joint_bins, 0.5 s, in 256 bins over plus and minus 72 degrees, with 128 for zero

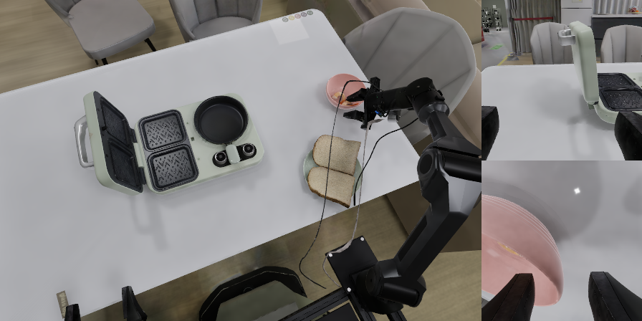R joints -33 128 -98 41 55 63, 475 -477 63, 49 29 -82, -80 52 -30, 36. L joints -1 0 3 6 4 -5, 184 286 197, 100 -4 -6, -4 -100 -5, 83. Camera 156 19 784, 34 -14 -93, -34 -94 2

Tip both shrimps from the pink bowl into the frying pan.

129 129 128 129 126 128 109 128 128 128 128 128 128 255
